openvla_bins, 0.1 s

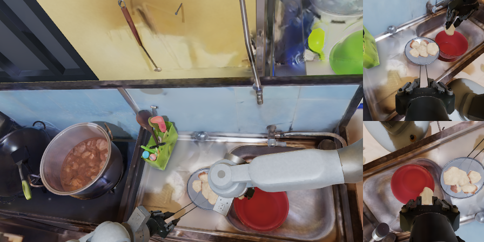R 213 240 925, 33 33 89, -84 -34 43, 29. L -20 331 928, 55 6 83, 70 51 -50, 26. Camera 1158, -24 -49 -84

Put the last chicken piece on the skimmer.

120 130 129 123 123 120 54 128 128 128 128 128 128 0
